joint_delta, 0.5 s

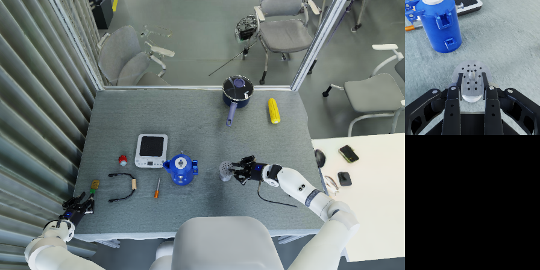R joints -51 -44 80 -79 33 -22 12, 459 -147 140, 40 69 -61, 87 -50 0, 29. L joints -37 52 -115 -43 8 -21 42, 382 512 33, 85 -15 -50, 18 98 0, 38. Camera 45 15 1211, 48 -3 -88, -3 -100 1

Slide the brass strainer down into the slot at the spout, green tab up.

R500500500500500500500499 L509439510592522475474495
